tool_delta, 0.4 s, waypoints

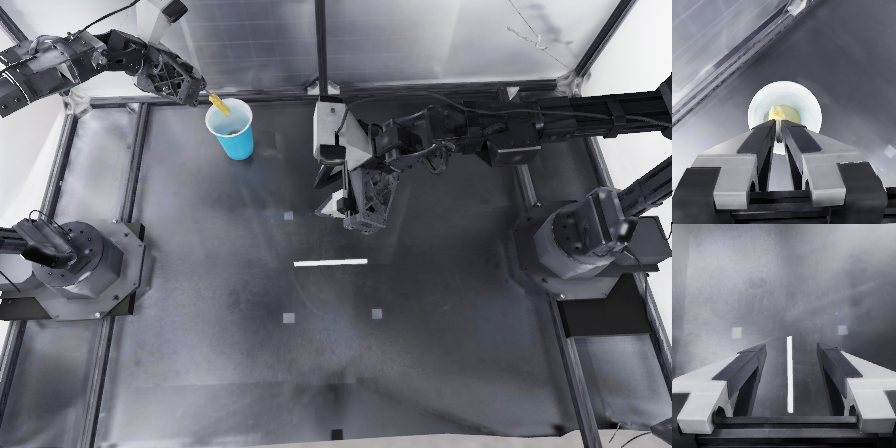R -24 569 298, -66 75 -2, -4 -1 100, 39. L -247 607 553, 39 79 47, 77 -1 -64, 3. Camera 847, 0 91 41, 100 0 0

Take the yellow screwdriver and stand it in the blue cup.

R500500500500500500501 L463507545498498501497
